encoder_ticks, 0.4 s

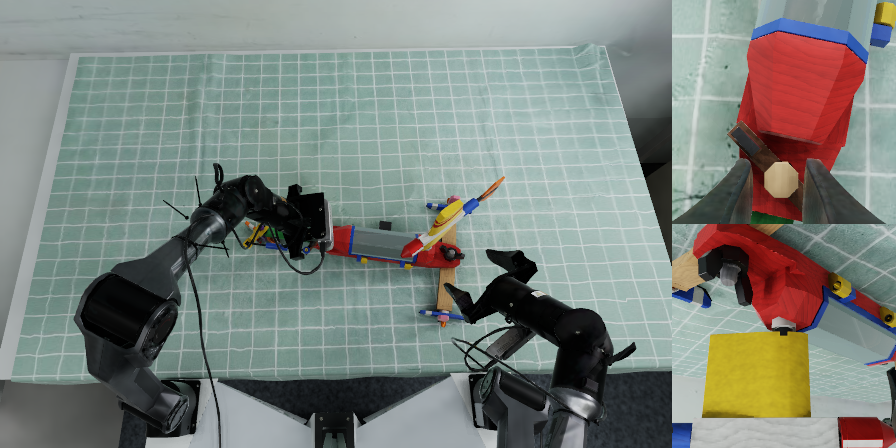R joints -29 46 -26 47 60 97, 200 -241 166, 59 40 -70, -58 81 -3, 93. L joints -25 106 -69 -40 47 88, 312 31 84, 2 -50 -86, -100 -4 0, 20. Camera 6 0 928, 36 -1 -93, -2 -100 0
1722,2570,1748,2586,2734,3149,93,1763,3250,1260,1588,2588,3044,20

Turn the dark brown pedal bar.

1722,2570,1748,2586,2734,3149,94,1777,3228,1251,1608,2620,3029,19
